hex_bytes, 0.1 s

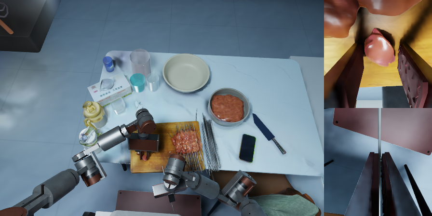R 35 1213 178, 0 100 0, -97 0 -25, 2. L -96 1215 357, -3 92 -39, 100 0 -7, 27. Camera 1258, 0 88 47, 100 0 0

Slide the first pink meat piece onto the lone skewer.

800800800800800800FFF800800800800800800C9E
